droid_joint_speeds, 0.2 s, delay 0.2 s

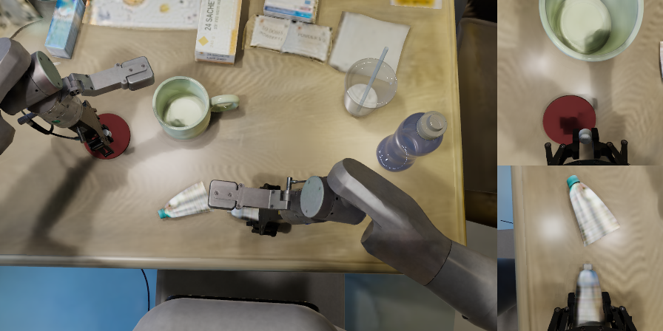R joints 21 34 -59 -112 -7 55 48, 263 -8 28, 4 44 -90, 100 -7 0, 36. L joints -54 58 69 -93 -12 56 -66, 390 265 67, -3 -20 -98, -89 -45 12, 16. Camera 132 1 1109, 20 0 -98, 2 -100 0

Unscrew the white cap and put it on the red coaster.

[0.02, -0.01, -0.03, 0.00, -0.04, 0.04, 0.02, 0.23, -0.21, 0.03, 0.29, -0.03, -0.27, 0.01, 0.21, 1.00]
